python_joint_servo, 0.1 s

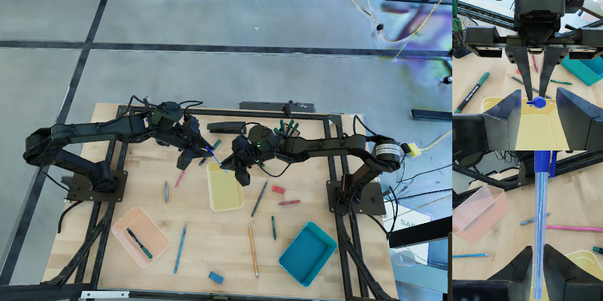R joints -11 93 56 7 -19 10, 44 9 181, -14 86 -48, 95 -2 -32, 7. L joints 21 75 56 -12 27 -5, 64 60 247, -15 -87 -47, -95 0 31, 27. Camera -298 -6 1039, 42 1 -91, 5 -100 1
right.servo_j([-0.195, 1.631, 0.979, 0.130, -0.331, 0.179])
right.gripper.move(0.007)
left.servo_j([0.371, 1.311, 0.974, -0.209, 0.463, -0.087])
left.gripper.move(0.027)

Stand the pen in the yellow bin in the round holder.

right.gripper.move(0.000)
left.servo_j([0.366, 1.327, 0.977, -0.190, 0.459, -0.092])
left.gripper.move(0.019)
